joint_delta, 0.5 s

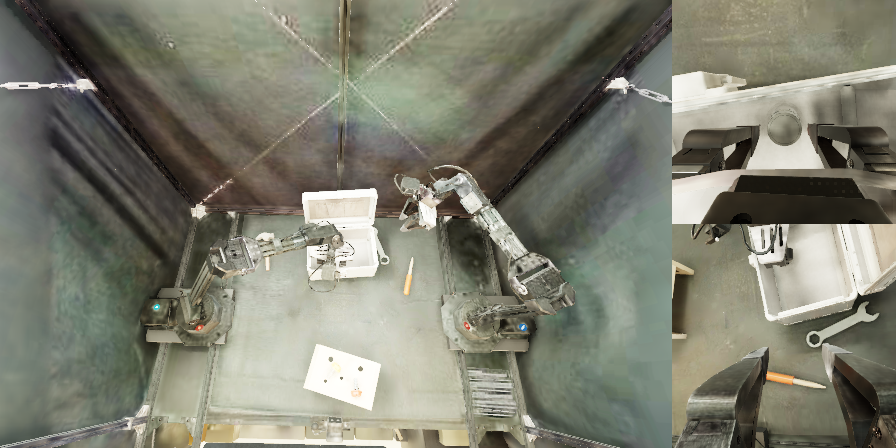R joints -64 -6 6 38 85 -56, 252 -197 291, -18 58 -80, 96 -8 -28, 43. L joints 27 35 -13 -9 73 123, 194 23 49, -17 1 -99, 7 100 0, 48. Camera -175 8 1137, 44 0 -90, 2 -100 1

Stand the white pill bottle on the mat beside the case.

R500500500500500500501 L499499510497499499501
